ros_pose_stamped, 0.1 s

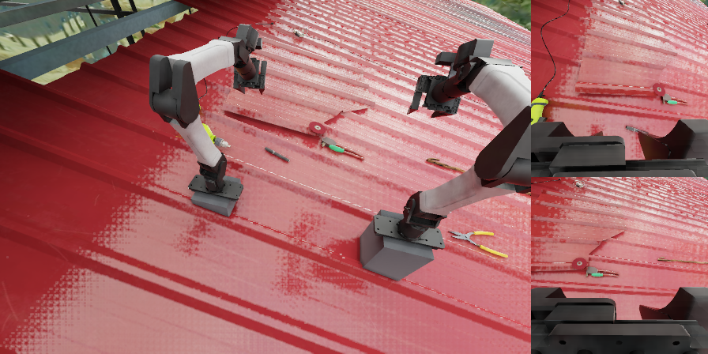R 334 -321 316, 74 3 -68, 2 -100 -2, 74. L 341 287 304, 73 3 -68, 9 -100 5, 68. Camera -421 19 717, 63 18 -75, 27 -96 0
right_pose: {position: {x: 0.3336, y: -0.3207, z: 0.3158}, orientation: {x: -0.915, y: -0.004, z: -0.403, w: 0.013}}
right_gripper: {position: 0.0740}
left_pose: {position: {x: 0.3412, y: 0.2870, z: 0.3042}, orientation: {x: 0.915, y: 0.050, z: 0.401, w: 0.003}}
left_gripper: {position: 0.0682}

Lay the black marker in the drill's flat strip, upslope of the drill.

left_pose: {position: {x: 0.3378, y: 0.2438, z: 0.2229}, orientation: {x: 0.918, y: 0.215, z: 0.330, w: -0.049}}
left_gripper: {position: 0.0669}
